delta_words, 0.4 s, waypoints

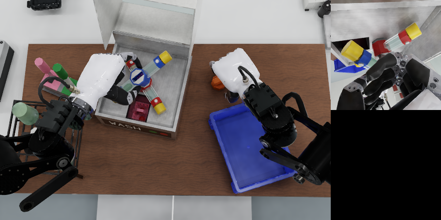R 109 884 307, -38 92 1, -42 -19 89, 51, tips -57 105 188, -62 177 204, -63 120 151, -83 124 141, -103 129 132. L -80 780 286, 78 61 12, 6 -27 96, 35, tips 36 110 188, 38 181 198, 43 127 147, 64 131 139, 85 135 132. Camera 976, -3 96 26, 100 3 0

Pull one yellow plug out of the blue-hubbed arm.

R right 0 tipaway 0 open 6t500501500i500499500 L right 1 up 3 tipnear 2 cw 1 tipleft 4 close 35t500500500
